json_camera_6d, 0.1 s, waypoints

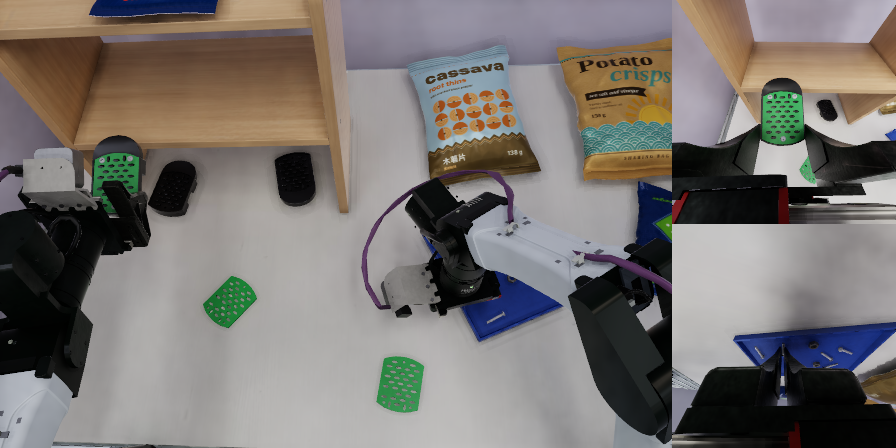R 216 109 869, 9 47 88, -24 -85 47, 3. L -288 -35 734, 3 -76 64, 100 -3 -9, 65. Camera 852, -8 -46 -88
{"right": {"position": [0.216, 0.109, 0.869], "rotation": [-0.968, 0.248, -0.038, -0.236, -0.848, 0.475], "gripper": 0.003}, "left": {"position": [-0.288, -0.035, 0.734], "rotation": [-0.085, -0.644, -0.760, 0.996, -0.030, -0.086], "gripper": 0.065}}

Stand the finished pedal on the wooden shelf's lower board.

{"right": {"position": [0.215, 0.112, 0.865], "rotation": [-0.966, 0.255, -0.045, -0.246, -0.850, 0.466], "gripper": 0.000}, "left": {"position": [-0.293, -0.054, 0.712], "rotation": [-0.070, -0.558, -0.827, 0.998, -0.036, -0.060], "gripper": 0.024}}
